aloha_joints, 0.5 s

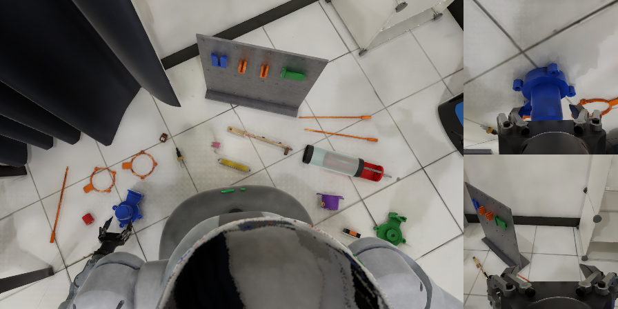R joints -116 39 108 92 31 -26 -79, 306 -583 544, 70 38 -60, 48 -88 1, 97. L joints 118 -56 -35 -80 148 20 -12, 115 447 74, 70 -9 -71, 13 99 0, 74. Camera 123 19 1268, 18 -1 -98, -6 -100 0
[2.062, -0.972, -0.617, -1.397, 2.586, 0.357, -0.207, 0.77, -2.020, 0.673, 1.889, 1.614, 0.544, -0.461, -1.384, 1.00]

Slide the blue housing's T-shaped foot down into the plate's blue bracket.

[1.931, -0.953, -0.523, -1.308, 2.576, 0.345, -0.181, 0.72, -2.020, 0.673, 1.889, 1.614, 0.544, -0.461, -1.384, 1.00]
